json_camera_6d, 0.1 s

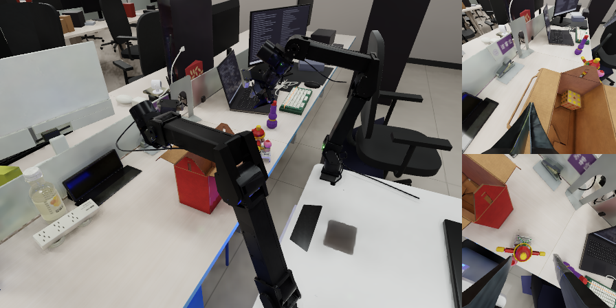R 87 -200 1004, -49 58 65, -11 -78 62, 65. L -178 -67 867, 9 -11 99, 99 7 -8, 0. Camera 688, 0 -81 -59
{"right": {"position": [0.087, -0.200, 1.004], "rotation": [-0.864, -0.227, -0.449, -0.114, -0.780, 0.615], "gripper": 0.065}, "left": {"position": [-0.178, -0.067, 0.867], "rotation": [0.058, -0.991, -0.117, 0.995, 0.068, -0.079], "gripper": 0.000}}

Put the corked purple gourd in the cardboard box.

{"right": {"position": [0.125, -0.229, 1.054], "rotation": [-0.839, -0.448, -0.308, 0.173, -0.757, 0.630], "gripper": 0.064}, "left": {"position": [-0.178, -0.067, 0.867], "rotation": [0.058, -0.992, -0.117, 0.995, 0.067, -0.079], "gripper": 0.000}}
